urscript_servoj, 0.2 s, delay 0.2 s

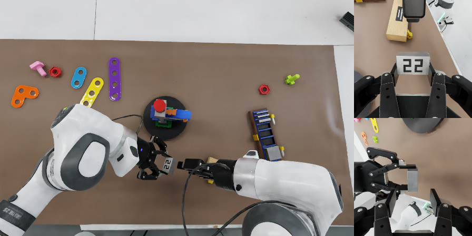R joints 24 -16 8 -141 63 135 12, 391 -31 209, 2 74 -68, -37 -62 -69, 58. L joints -9 4 -20 -123 -50 111 99, 395 32 155, -37 -62 -69, -93 27 26, 51. Camera 459 9 765, 16 -2 -99, 0 -100 2
servoj([0.4111, -0.2877, 0.1330, -2.4538, 1.1068, 2.3580, 0.2076]) # right
rq_move(86) # right
servoj([-0.1655, 0.0614, -0.3549, -2.1450, -0.8645, 1.9332, 1.7233]) # left
rq_move(106) # left

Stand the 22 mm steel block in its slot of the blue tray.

servoj([0.4134, -0.2739, 0.1429, -2.4436, 1.1097, 2.3698, 0.2140]) # right
rq_move(88) # right
servoj([-0.1655, 0.0595, -0.3549, -2.1496, -0.8645, 1.9331, 1.7233]) # left
rq_move(222) # left
